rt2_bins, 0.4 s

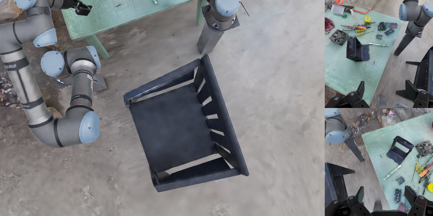R 136 -167 405, 17 41 -90, 93 -38 1, 88. L 143 169 408, 17 -42 -89, -91 -41 1, 87. Camera -410 -5 1597, 3 2 -100, -33 -94 -3

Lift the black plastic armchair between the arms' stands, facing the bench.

0 40 134 128 126 129 201 0 40 121 127 130 128 54 1
